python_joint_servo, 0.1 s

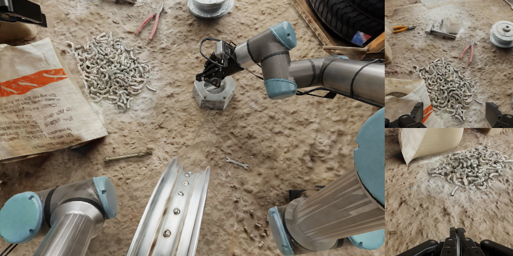R joints 99 -72 121 -148 -46 -258, 464 -20 116, 1 70 -71, 100 0 1, 6. L joints -75 -54 -112 -74 82 -168, 382 343 450, 51 0 -86, 1 -100 1, 88. Camera 72 3 770, 29 0 -96, 2 -100 0
right.servo_j([1.727, -1.253, 2.107, -2.588, -0.799, -4.499])
right.gripper.move(0.006)
left.servo_j([-1.313, -0.942, -1.952, -1.295, 1.436, -2.924])
left.gripper.move(0.088)

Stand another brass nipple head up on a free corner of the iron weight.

right.servo_j([1.728, -1.222, 2.120, -2.631, -0.799, -4.499])
right.gripper.move(0.000)
